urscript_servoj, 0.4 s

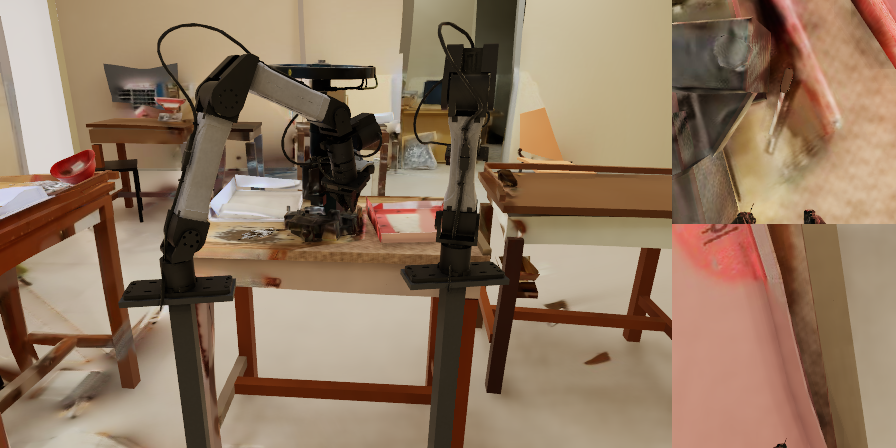R joints -24 78 64 -60 0 0, 257 -397 134, 24 -11 -96, -41 -91 0, 0. L joints -63 110 87 -47 -13 -23, 229 -93 90, 33 -18 -93, -61 -79 -7, 17. Camera -873 83 413, 94 -12 -31, -13 -99 0
servoj([-0.4195, 1.3568, 1.1094, -1.0453, 0.0041, -0.0064]) # right
rq_move(255) # right
servoj([-1.1067, 1.9273, 1.5110, -0.8284, -0.2255, -0.4074]) # left
rq_move(209) # left

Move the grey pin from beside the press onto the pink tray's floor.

servoj([-1.0882, 2.0597, 1.6061, -0.8852, -0.2014, -0.4167]) # left
rq_move(205) # left
